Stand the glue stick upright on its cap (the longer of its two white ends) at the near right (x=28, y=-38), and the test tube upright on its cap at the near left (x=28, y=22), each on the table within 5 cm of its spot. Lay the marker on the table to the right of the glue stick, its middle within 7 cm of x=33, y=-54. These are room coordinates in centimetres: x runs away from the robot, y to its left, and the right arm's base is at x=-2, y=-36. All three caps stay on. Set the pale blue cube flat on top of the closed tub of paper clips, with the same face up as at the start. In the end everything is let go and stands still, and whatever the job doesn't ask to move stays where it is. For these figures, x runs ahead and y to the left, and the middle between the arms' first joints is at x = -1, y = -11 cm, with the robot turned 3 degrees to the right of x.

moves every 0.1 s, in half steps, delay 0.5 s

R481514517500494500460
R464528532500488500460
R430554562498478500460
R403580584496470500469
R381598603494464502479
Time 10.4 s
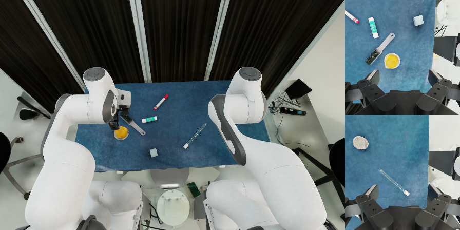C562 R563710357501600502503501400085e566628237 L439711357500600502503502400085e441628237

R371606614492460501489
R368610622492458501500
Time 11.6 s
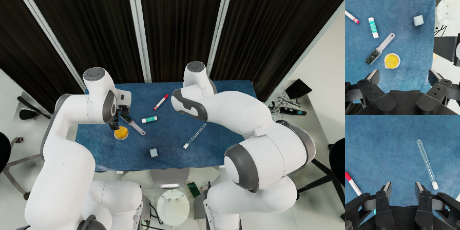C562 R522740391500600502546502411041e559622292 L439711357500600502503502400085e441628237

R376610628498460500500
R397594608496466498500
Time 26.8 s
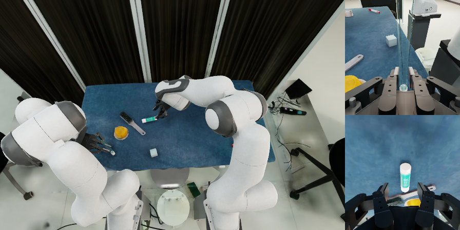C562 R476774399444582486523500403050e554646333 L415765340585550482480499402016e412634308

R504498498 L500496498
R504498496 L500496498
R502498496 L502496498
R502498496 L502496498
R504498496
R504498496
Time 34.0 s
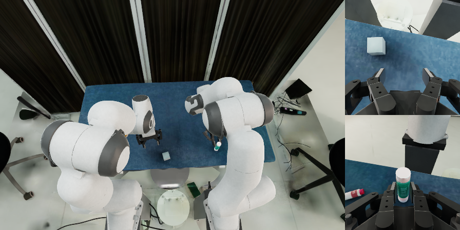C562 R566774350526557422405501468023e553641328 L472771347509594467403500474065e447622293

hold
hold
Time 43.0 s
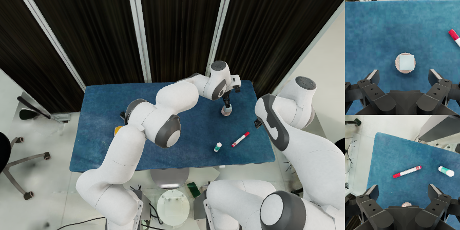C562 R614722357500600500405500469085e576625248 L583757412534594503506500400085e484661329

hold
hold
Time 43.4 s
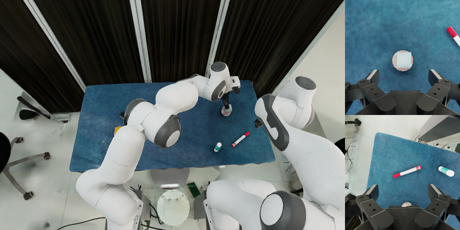C562 R614722357500600500405500469085e576625248 L581758410533594502506500400085e483660329

L502504504
L502502504
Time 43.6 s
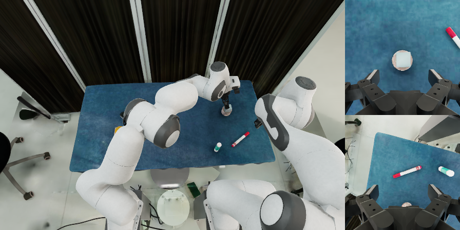C562 R614722357500600500405500469085e576625248 L581757410534594502507500400085e483659329

L502502504
L502502504
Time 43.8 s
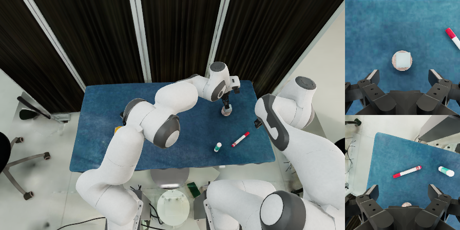C562 R613722357500600500405500469085e576625248 L581757410534594502507500400085e483659328

L502502504
L502502504
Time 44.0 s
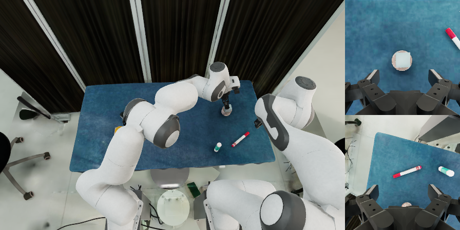C562 R613722357500600500405500469085e576625248 L581757410534594502507500400085e483659328

L502502504
L502502504
L504502502
L504502502
L504502502
L504502502
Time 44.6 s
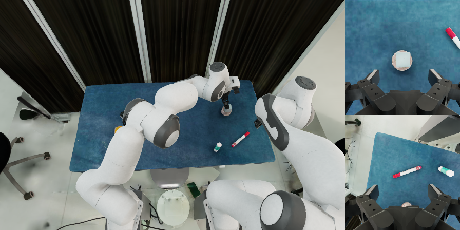C562 R613722357500600500405500469085e576625248 L581757410534594502507500400085e483659328

L504500502
L504500502
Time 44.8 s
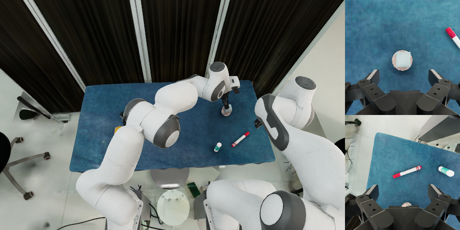C562 R613722357500600500405500469085e576625248 L581757410534594502507500400085e483659328

hold
hold
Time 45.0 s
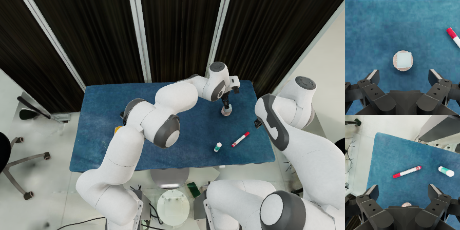C562 R613722357500600500405500469085e576625248 L581757411534594502507500400085e483659329

done
